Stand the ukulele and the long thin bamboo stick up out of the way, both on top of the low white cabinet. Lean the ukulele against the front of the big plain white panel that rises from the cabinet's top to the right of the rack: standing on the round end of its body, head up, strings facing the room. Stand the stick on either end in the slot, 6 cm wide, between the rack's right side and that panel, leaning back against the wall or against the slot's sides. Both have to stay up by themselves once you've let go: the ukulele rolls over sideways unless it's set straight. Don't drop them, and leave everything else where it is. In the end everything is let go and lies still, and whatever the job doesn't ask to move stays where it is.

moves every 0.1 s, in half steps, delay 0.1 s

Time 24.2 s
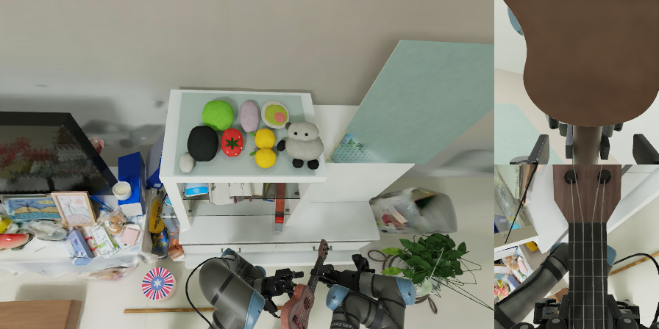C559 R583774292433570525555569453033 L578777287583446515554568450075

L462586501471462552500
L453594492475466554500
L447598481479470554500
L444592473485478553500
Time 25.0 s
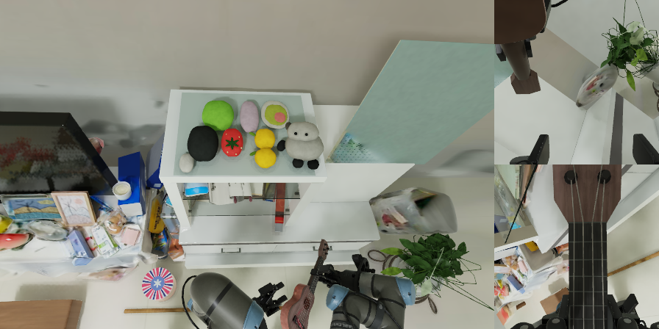C559 R583774292433570525555569453033 L562807282587505549525580446075

L496504498
hold
hold
hold
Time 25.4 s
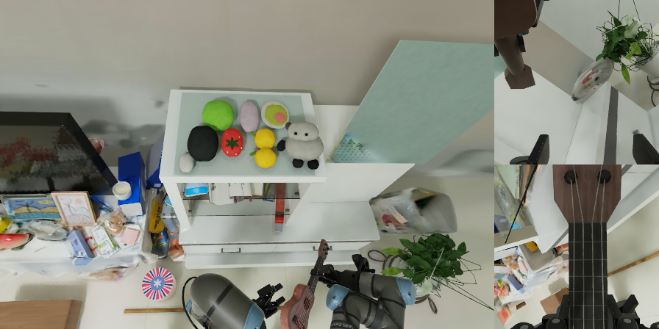C559 R583774292433570525555569453033 L561807281587506549525580446075

hold
R502502502
R505504510502498498490
R514506523507498495490
R523508538511498491490
R530510551515496487490
R537512562519496486490
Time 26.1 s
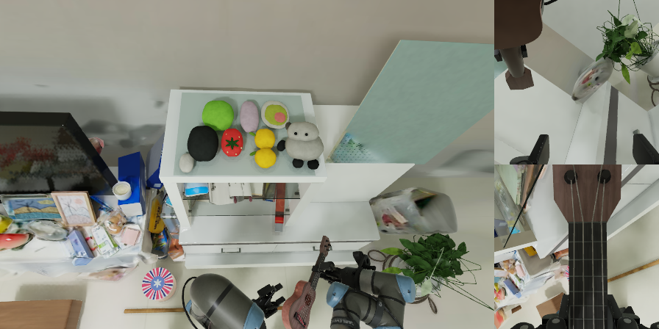C559 R586776298436572528559569458033 L561807281587506549525580446075

R544514572522494482490
R549516581526496480490
R554518589526496478490
R556518595530496477490
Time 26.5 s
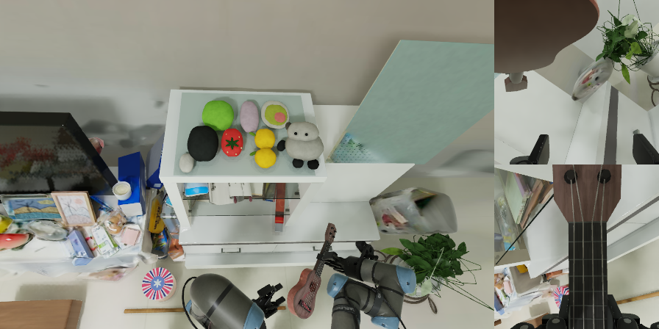C559 R595779312444574538568567470033 L561807281587506550525580446075

R559520600530496475490
R561518602533496473490
R563518604533496471490
R565516606535496471490
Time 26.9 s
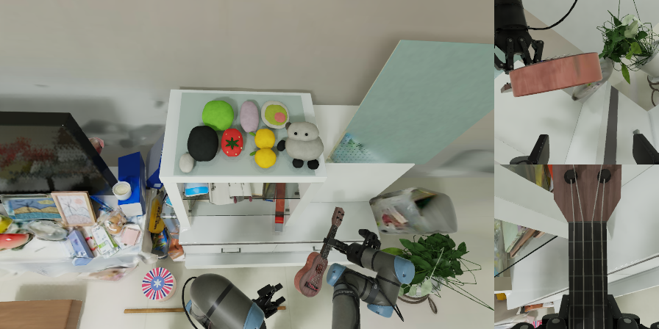C559 R606782330456573552579559485033 L561807281587506550525580446075

R563516604535496471490
R563514600535498471490
R562512594535500469490
R560510590535500469490
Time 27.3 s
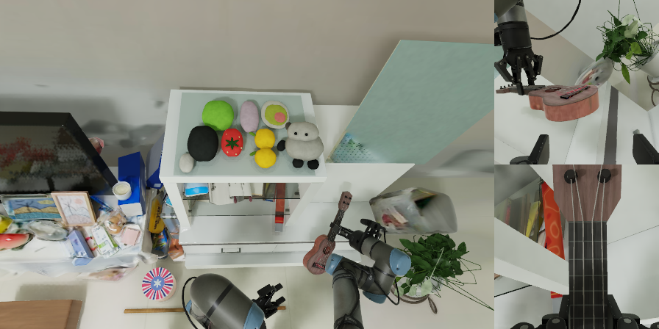C559 R618784348468567567589545498033 L561807281587506550525580446075

R555510581533500471490
R552510575533502473490
R548508567533502473490
R545506560530502475490
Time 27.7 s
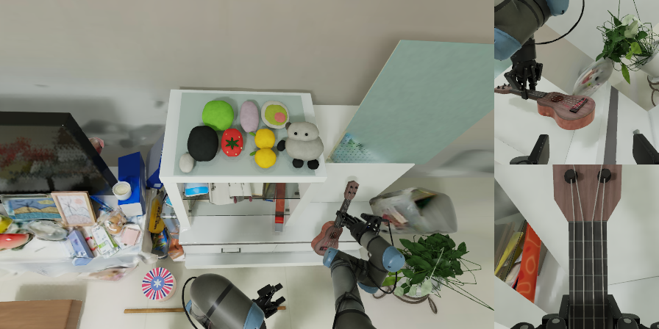C559 R627786362480556581596528504033 L561807281587506550525580446075

R540504552528502474490
R536504543526504476490
R531504535526504478490
R526504528524504482490
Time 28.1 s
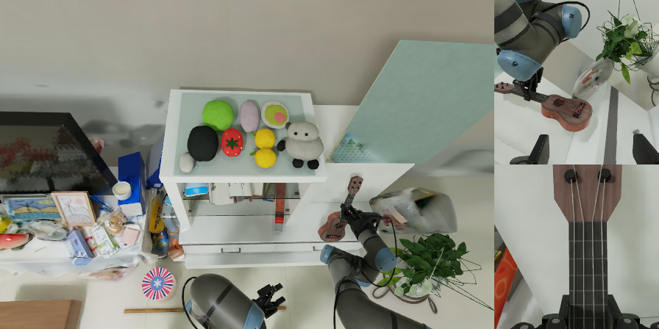C559 R634786370490543590599512506033 L561807281587506550525580446075

R522504522520504484490
R518502518515504487490
R515502513513502489490
R509502509511502493490
